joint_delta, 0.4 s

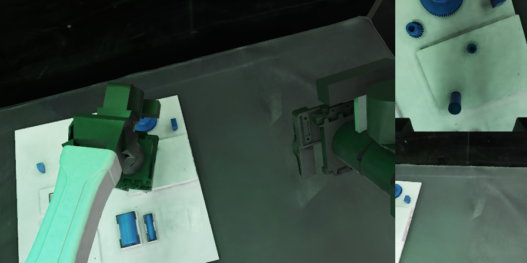R joints 1 72 71 -40 0 0, 340 -244 236, 76 1 -65, 2 -100 0, 73. L joints -25 132 122 -68 0 -1, 410 57 80, 17 -8 -98, -41 -91 1, 33. Camera 182 -7 757, 41 -11 -91, -31 -95 -2

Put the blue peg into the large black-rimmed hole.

L505500523505498508499
